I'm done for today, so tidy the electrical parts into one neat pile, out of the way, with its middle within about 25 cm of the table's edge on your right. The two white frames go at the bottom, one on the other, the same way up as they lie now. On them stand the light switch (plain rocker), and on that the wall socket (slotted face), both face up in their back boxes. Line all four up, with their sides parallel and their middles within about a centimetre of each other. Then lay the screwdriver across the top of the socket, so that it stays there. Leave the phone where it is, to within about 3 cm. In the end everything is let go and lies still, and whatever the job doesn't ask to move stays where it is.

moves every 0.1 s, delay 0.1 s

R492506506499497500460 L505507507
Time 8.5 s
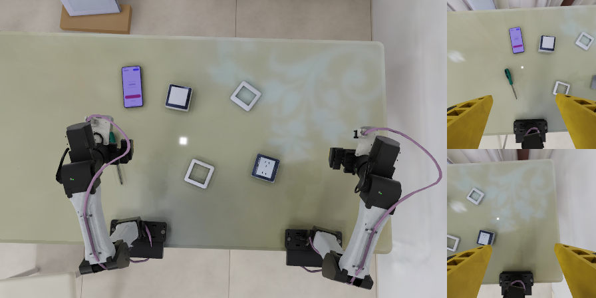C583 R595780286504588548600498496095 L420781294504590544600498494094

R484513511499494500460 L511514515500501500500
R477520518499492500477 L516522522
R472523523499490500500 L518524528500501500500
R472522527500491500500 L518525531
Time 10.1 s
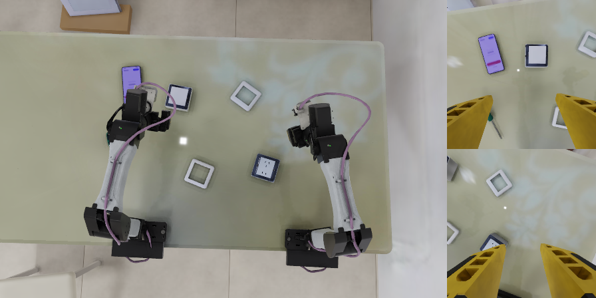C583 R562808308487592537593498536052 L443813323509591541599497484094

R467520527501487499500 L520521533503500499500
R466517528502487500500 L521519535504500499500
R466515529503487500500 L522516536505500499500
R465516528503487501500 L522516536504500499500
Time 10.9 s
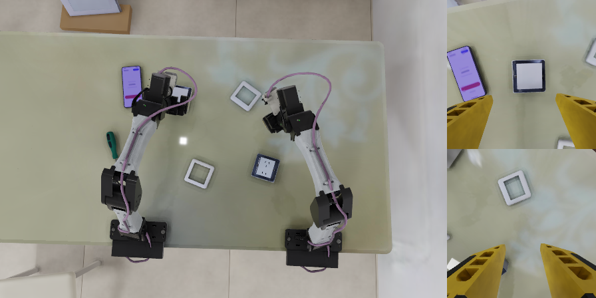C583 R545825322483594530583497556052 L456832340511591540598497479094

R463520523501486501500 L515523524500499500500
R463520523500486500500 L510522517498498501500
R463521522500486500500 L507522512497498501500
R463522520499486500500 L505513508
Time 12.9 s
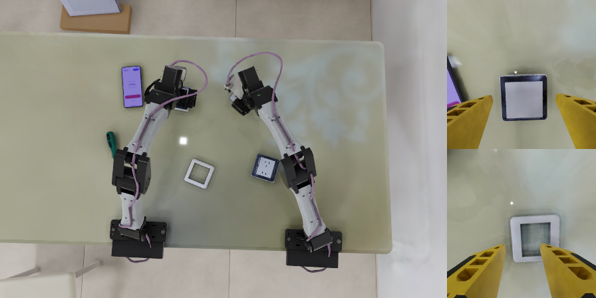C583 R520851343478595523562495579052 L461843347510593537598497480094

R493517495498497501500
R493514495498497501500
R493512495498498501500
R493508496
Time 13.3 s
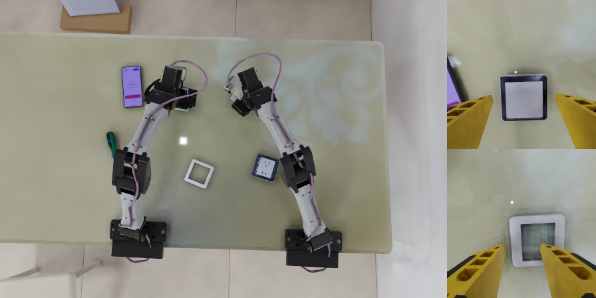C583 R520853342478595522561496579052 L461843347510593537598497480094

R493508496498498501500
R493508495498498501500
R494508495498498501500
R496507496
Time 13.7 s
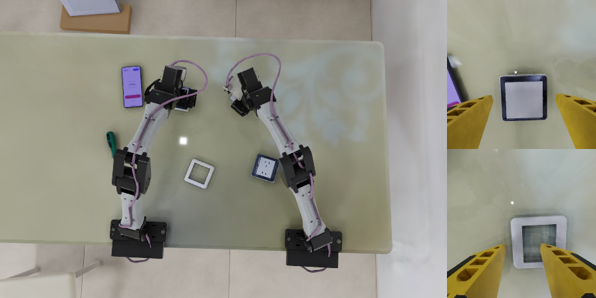C583 R518854342477595522561497579052 L461843347510593537598497480094

R498506498
R500504499
hold
hold
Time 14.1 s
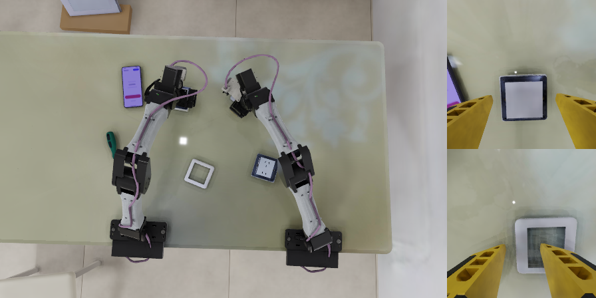C583 R518856341476595520560498580052 L461843347510593537598497480094

R501498501
R501498501
R501498501
R501498501
R501498501
R501498501
R501498501
hold
R501498501500500500460 L500505499499500501500
R501499501500500500460 L500511498497501501500
R500499500500500500468 L500518497496501502500
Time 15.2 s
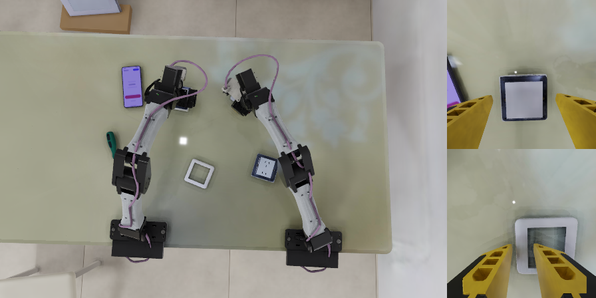C583 R518856341476595520560498580025 L461843347510593536598497480094

R500498500500500500484 L500522495495500502500
R500497500500500500484 L499522494495500502500
R500495500500500500484 L499520494495500502500
R501484500500502500490 L499515495496500501500
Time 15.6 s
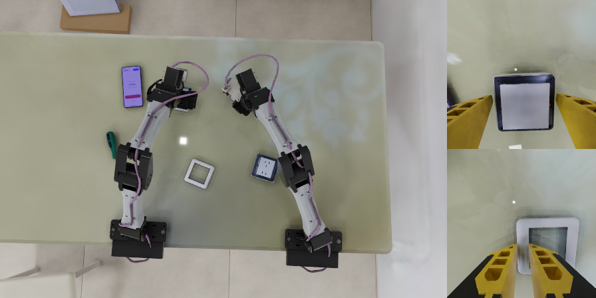C583 R518856341476595520560498580017 L461850346508595531598498480094

R502474499500505500490 L500511496497501501500
R511469494500510500490 L500506497
R521467489500514500490 L500503497
R532470484501516499490 L500502498
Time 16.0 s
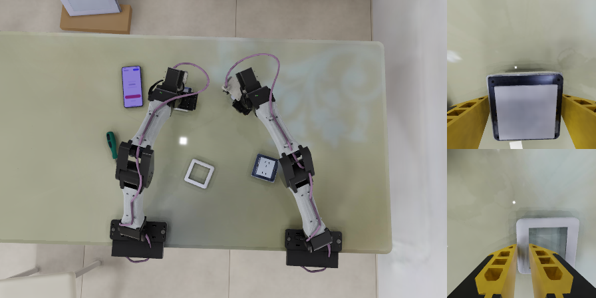C583 R518853340477595519562499578017 L461853346508595529598498480094

R538469487504517500490 L500502498
R541473492506518501490 L500502498499500501476
R542478495507517501490 L500502498499500501476
R540482495507517501490 L500500498499500500486
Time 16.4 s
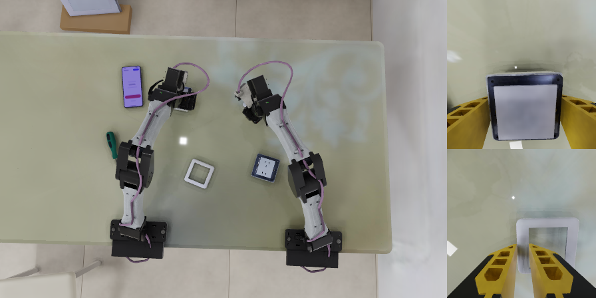C583 R529849331481597518572501569017 L461853346508595529598498480085

R539484494507516501490 L500499498500500500486
R538483493507516501490 L501487498500502500486
R539482493507516501490 L502476497501504500490
R539482493507516501490 L511468491501509500490
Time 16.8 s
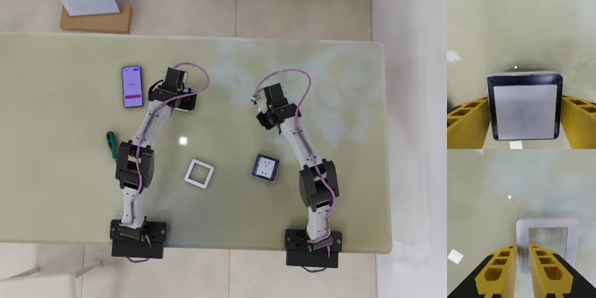C583 R543848325485597521582500557017 L460853345507596528598498479086

R539483492507516501490 L520461488504512499490
R540485491506515500490 L531460484506514498490
R540486489506514500490 L538461481507514497490
R540487489506514500490 L539468478506513497490
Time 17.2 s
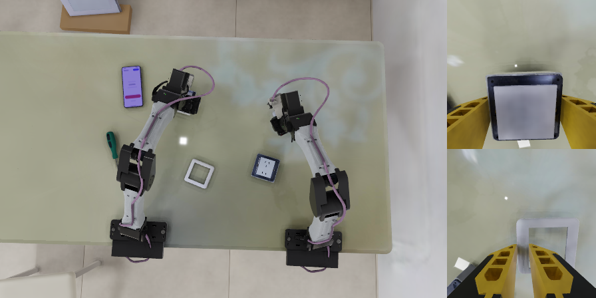C583 R555847320488596524589500546017 L468847341509596528595500468086

R541488488506514499490 L538476476505512497490
R541488488505514499490 L537481476505511497490
R541488488505514499490 L537480478505510496490
R541489487505515499490 L538477480507510495490
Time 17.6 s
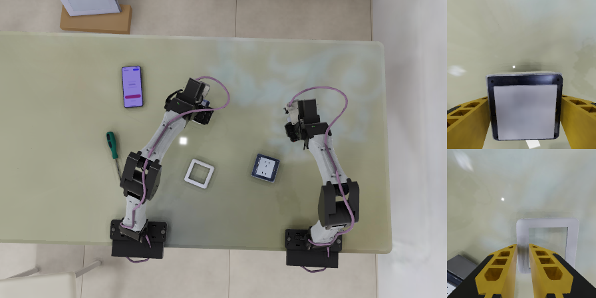C583 R566846315490596526593500536017 L478846333512596526591500458086

R541491486505515499490 L539475482507510494490
R541492486505516499490 L538476481507511494490
R541492486504517499490 L539477481507511494490
R541493486504517498490 L539480480507512494490
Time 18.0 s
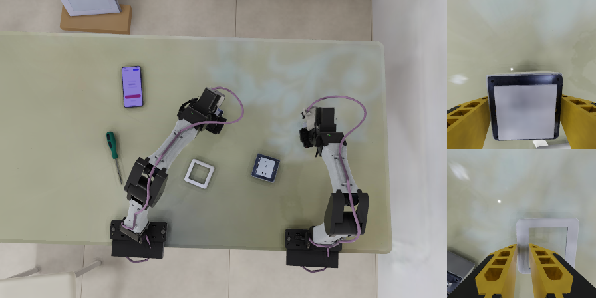C583 R579846309494596528598500522017 L490845325516595526585500447086

R541493485504516498490 L539481479506512494490
R538498486504515498490 L538483480506512493490
R533502489504513498490 L534485483506511493490
R525503494504510498490 L526486488506509494490
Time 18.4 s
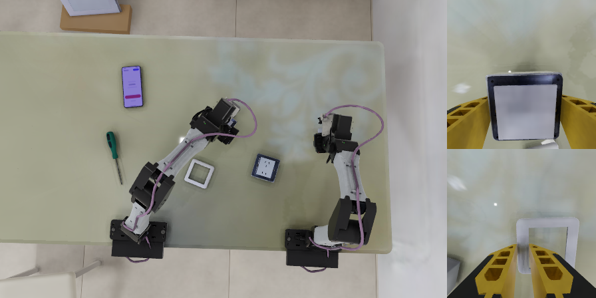C583 R590846304498596529600500507017 L501846318520595525578500437086

R518506499504507498490 L520489492504506495490
R514507503504504498490 L515492495503503496490
R512509503504503498490 L512496497501502497490
R510511502502502498490 L510499497
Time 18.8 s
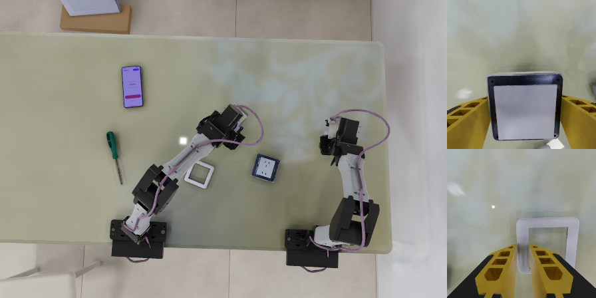C583 R595849303501595530600499501017 L506846314523594525574500432086

R508512501 L509500498
R506511500 L508502499500500498490
R505511500 L507504499500500499490
R505511499 L505505500
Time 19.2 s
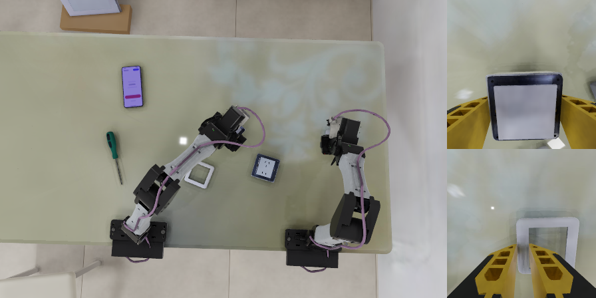C583 R597851304501595531600499501017 L507848313523594524573500431086

R505512499 L505504501500499499490
R505509499 L505500502
R504506499 L505497502
R504504499 L506495502501499497490
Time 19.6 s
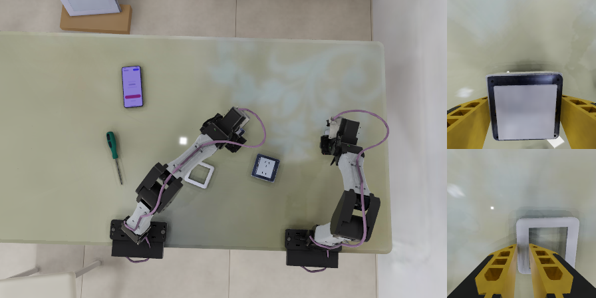C583 R597854304501595531600499501017 L507851312521595522572500431086

R503503498 L506493503501499497490
R503504497 L506493503501499497490
R503504497 L506493503501499497490
R503503497 L505494502501499497490
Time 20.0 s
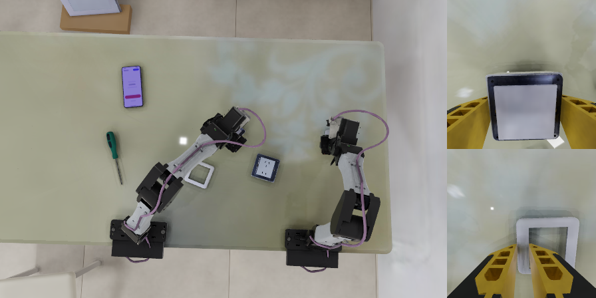C583 R597854304501595531600498501017 L508851313521595522573500431086

R503501499 L503496501
R502500500 L503496501
L502497501
L502497500
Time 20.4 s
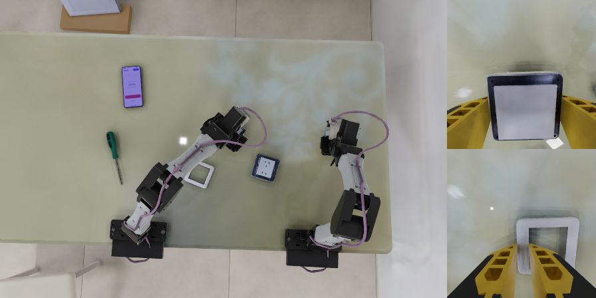C583 R598855304502595532600498500017 L508850313522595523573499432086

L501497500
L500497499
L500498500
L500498500
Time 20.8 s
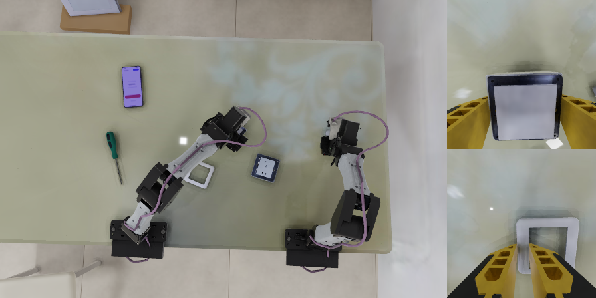C583 R598855303502595531600498500017 L509850313523595523573499432086

L499498499
L499498499
L499498499
L499498499
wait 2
R500502499 L499503499499500501490
R500504498499500500490 L498507498
R500503499499500500526 L498510498498500502490
R500501501500500500526 L498512498498500502490
R500499501500500500521 L498511498498500502490
R500497501 L498512498498500502490
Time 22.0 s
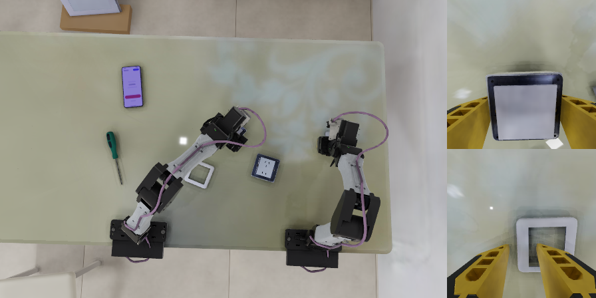C583 R598855303502595531600498500041 L509850313523595523573499432086

R500485500500498500500 L498512498498500502490
R499474500500496500500 L498512498498500503490
R492463499500492500500 L498511498498500502514
R485455499502488500500 L498510498498500502510
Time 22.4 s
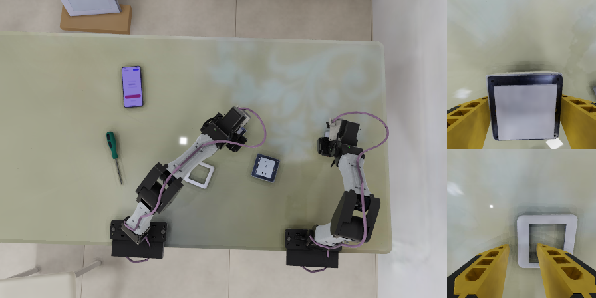C583 R598853302502596529600498502042 L509850313523595523573499432086

R472463494501486500510 L499507499499500502508
R461474488500485501510 L499504500
R452486486498484502505 L499493499
R452492484498486502500 L498482499
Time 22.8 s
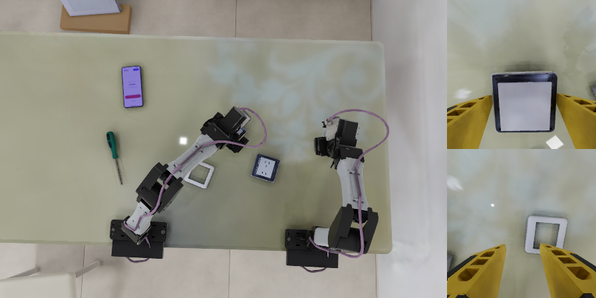C583 R589842301499595532599496516051 L509850313523595523573499432094

R453497482498487502500 L497468500499498501500
R454497481499488502500 L496458500500496501500
R455495483499489502500 L484457498500491500500
R456494485500490502500 L472460496500487501500
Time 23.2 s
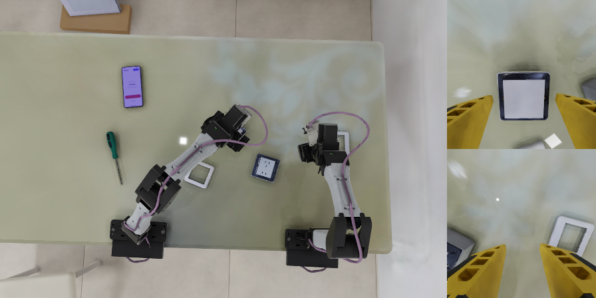C583 R577843297494595530595496530051 L509843313523595523574498433094

R456495486500491501500 L459474494499486501469
R457496484499492501500 L450489494498485503469
R458496484500492501500 L442502496497485504483
R459495484500492501500 L444504498498485504500
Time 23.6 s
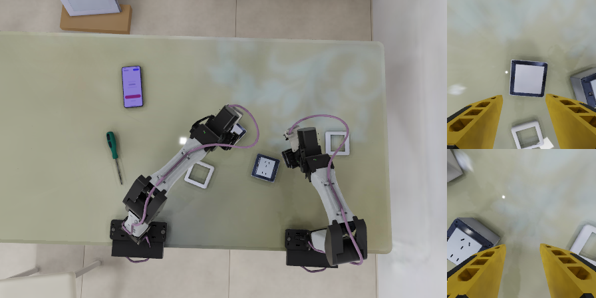C583 R562842293489595529591497542051 L500834310523594525581496441064

R460495484500492501500 L448501499499486503500
R459495486500492501500 L451497501501486502500
R459494486500492501500 L452496502502486501500
R458494487500492501500 L451497501502486501500
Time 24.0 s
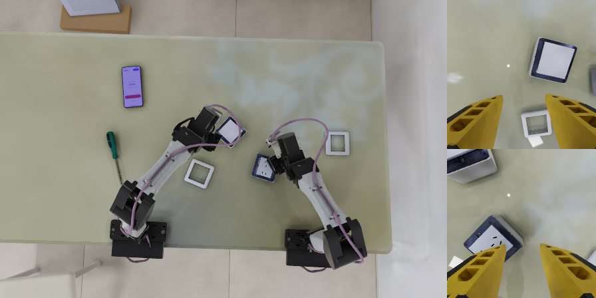C583 R549842288485595527585498553051 L485835308517595525588497453063

R458493489500492501500 L451498500501487502500
R457493490500492501500 L451498500501487502500
R457495490500492500500 L451499499501487502500
R457496489500492500500 L450499498501487502500
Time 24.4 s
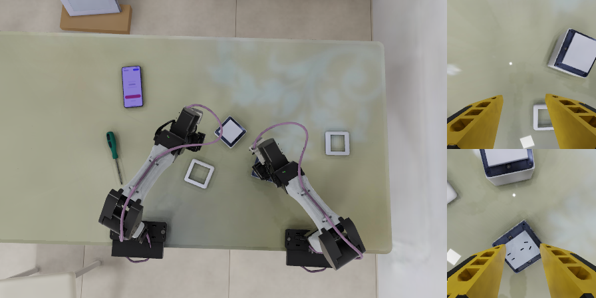C583 R536841284481595526577498563051 L471834308514595527593496464063

R457496489500493500500 L450499498501487502500
R457495489500493500500 L450499498501487502500
R457496489500493500500 L451500498500488502500
R457496489499493500500 L451501497500489502500
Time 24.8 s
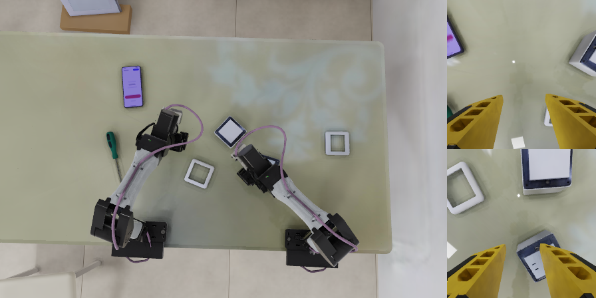C583 R522840280479595524570498572051 L456834307510595530597496478063

R458497488499493500500 L452501496499490503500
R458498488499493500500 L452501494499492503500
R457498487500492500500 L453501493499492502500
R457499487500491499500 L453502492499492502500
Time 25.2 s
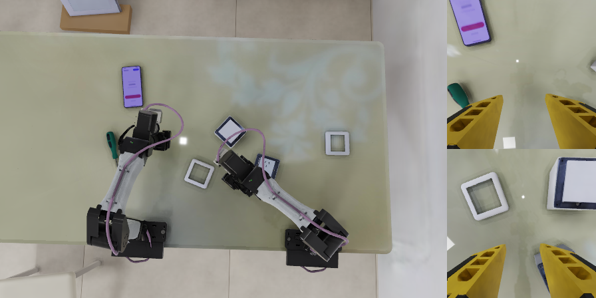C583 R509840276476595521562498578051 L441833307505595532600497491063

R457500486500490499500 L453502492498492502500
R457501486499490499500 L455502492498492501500
R458503486499489499500 L455503492498491501500
R458505485499488499500 L456504490498491501500
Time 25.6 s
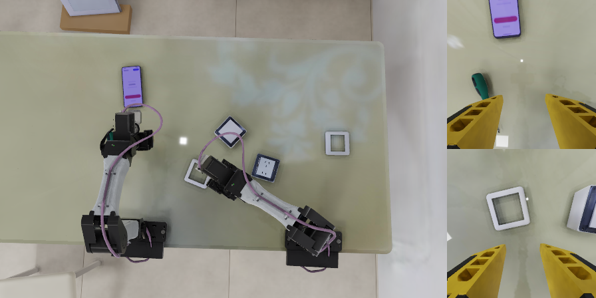C583 R493841272473595519552498585051 L424833306500595532600498506063

R459508484499487499500 L456503490498491501500
R459511483500487499500 L456503491498491500500
R465518485500489499500 L458506492498491500500
R471522488499492500500 L463509494498492500500
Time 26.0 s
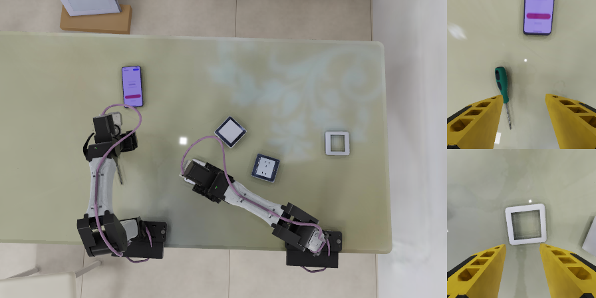C583 R483844269472595516543497590051 L412834304496595532598499518063

R479519492499495500500 L474510496498495500500
R483515496500497502500 L483517498
R484510497501498503500 L488521499
R484509497501498503500 L489524498497501500500
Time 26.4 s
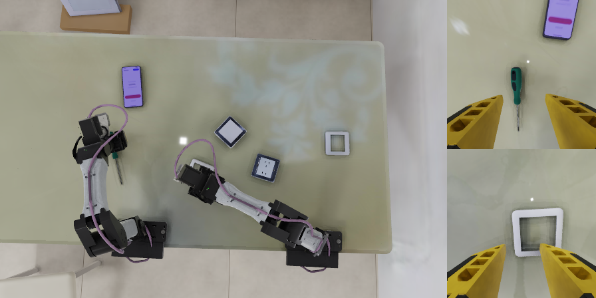C583 R479850267474596514539497592051 L404835303493594532597499525063

R487511496 L490521498
R490512495 L492518499
R492510496 L494516500
R493508496 L494516499
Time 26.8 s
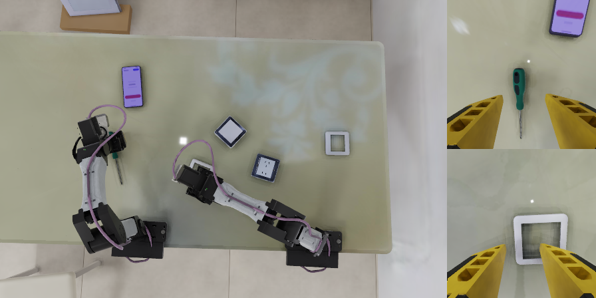C583 R477853268473595515539497592051 L402839304493595532597499525063

R494510495 L495517497497501499500
R495512495 L494517497
R496513494 L495516497497501499500
R497511494 L496513497
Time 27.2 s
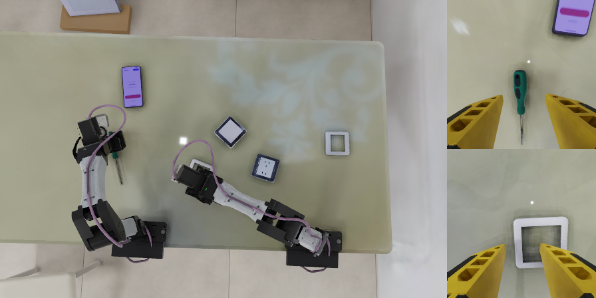C583 R477853268472595515539497592051 L401842304493594532597499524063

R497508494 L497511496
R496507494 L497509495
R496507494 L498509495497501499500
R496507494 L498509495497501499500
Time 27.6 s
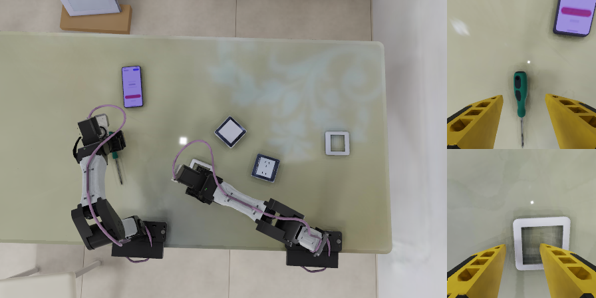C583 R476854268472595515539497592051 L401843305493594532597499524063

R497506495 L498509495497500499500
R498503496 L498508495497500499500
L499506496
L500502498
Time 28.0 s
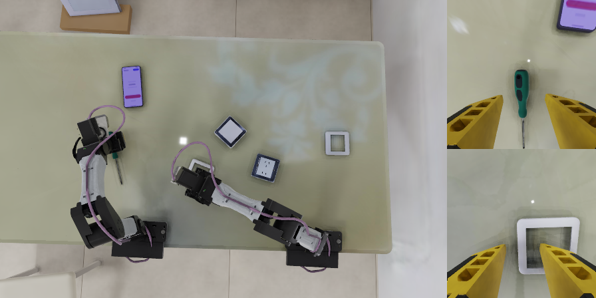C583 R476856267472595514537497593051 L400845304494595531597499524063

hold
hold
hold
R500499500499500501460
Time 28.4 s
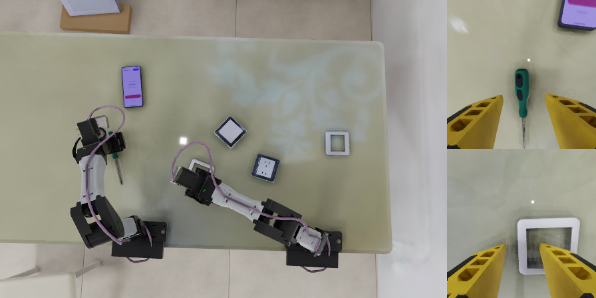C583 R476856267472595514537497593051 L400845303494595530597499524063

R500500500499500501460
R500499500500500501469
R501500501500500500488
R501498501500500500489
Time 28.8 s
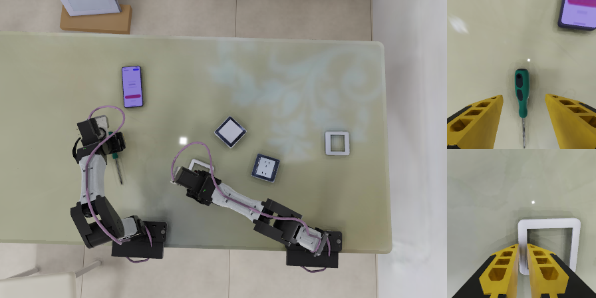C583 R475856266472595514537497593012 L400845303494595530597499524063

R501496501500500500489
R502485501500502500489
R502474501500504500490
R506461502500508501490
R509448504501512502490
R517443508502515503490
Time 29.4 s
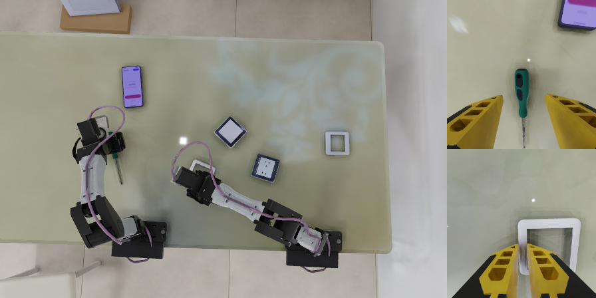C583 R477854266474596513540499592012 L400845303494595530597499524063

R524445513503517504490
R534457516503517502490
R544472518502517500490
R550485519502516499490
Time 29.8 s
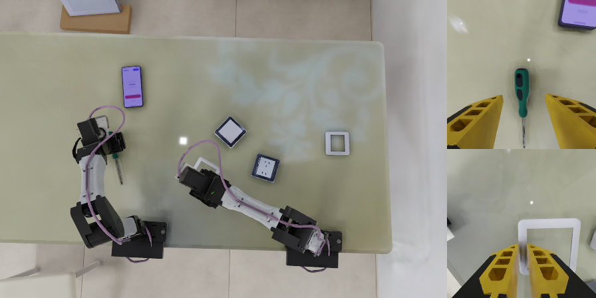C583 R483839268471594519553500585012 L400845303494595530597499524063

R551491518502515499490
R547490518503514500490
R542487520504513502490
R539486522505513503490
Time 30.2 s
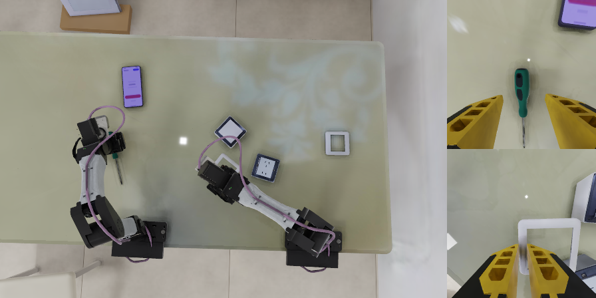C583 R498840271477595520563499578012 L400845303494595530597499524063

R540487522505513503490
R540488522506513503490
R541489521506512503490
R541489521506512502490
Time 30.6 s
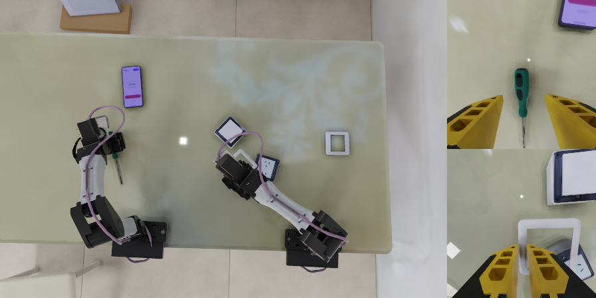C583 R511840275479595524572499569012 L400845303494595530597499524063

R540489521505512502490
R540489521505511502490
R541490520505511501490
R542491518505510501490
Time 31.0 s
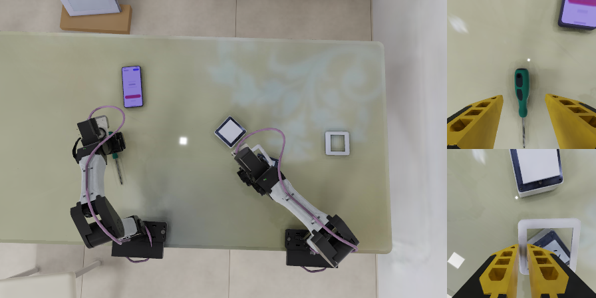C583 R524839281482594528581499558012 L400845303494595530597499524063

R541491518505509501490
R541491518505509501490
R541491518505508501490
R540492517505508501490
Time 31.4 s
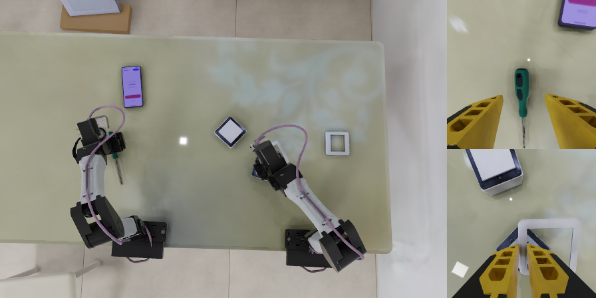C583 R538839285486594532588498547012 L400845303494595530597499524063

R541492516505508500490
R540492516505507500490
R540492516505507500490
R540492516505506500490
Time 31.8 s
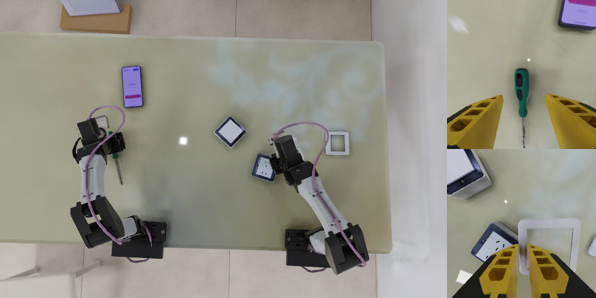C583 R553839291490593535594497535012 L400845303494595530597499524063

R540493516505506500490
R540493515505506500490
R540494515504507500490
R540495516504507500490
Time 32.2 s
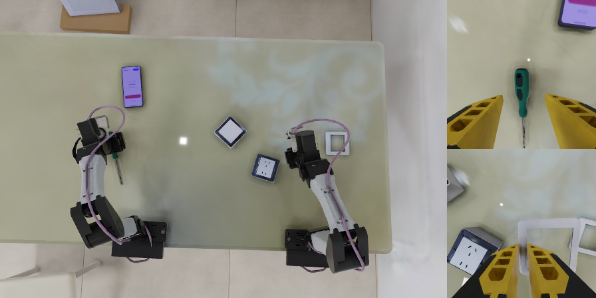C583 R565839294493593537597497526012 L400845303494595530597499524063

R540496516504508500490
R540498517504508499490
R540499519504509499490
R540499520504509499490
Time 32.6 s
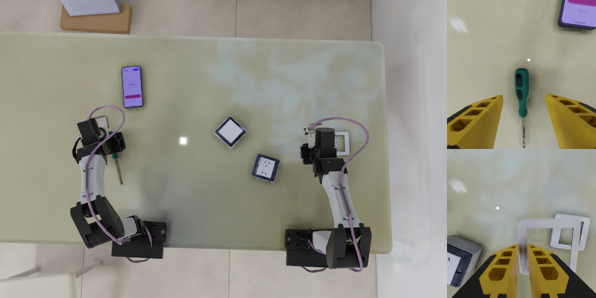C583 R578840297498592538599497514012 L400845303494595530597499524063

R541498522505509499490
R538501522505508499490
R533503521505507499490
R524502518504504499490
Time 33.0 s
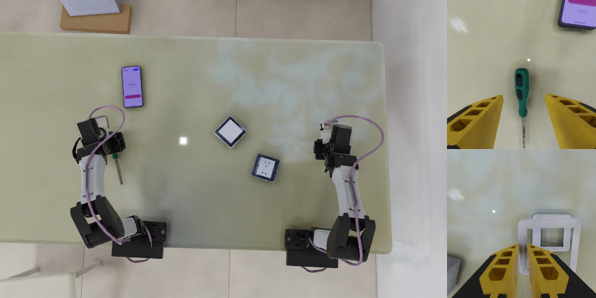C583 R592844301503592538600496501012 L400845303494595530597499524063

R517504515502502499490
R513504513502500499490
R511505512501499499490
R510504509500499500490
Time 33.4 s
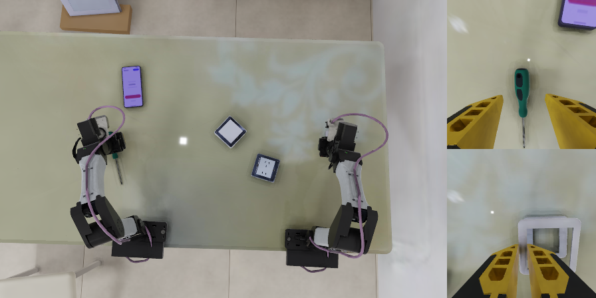C583 R595848302503593536600497499012 L400845303494595530597499524063

R508501509
R507500509501499499490
R506500508
R505502507500499499490
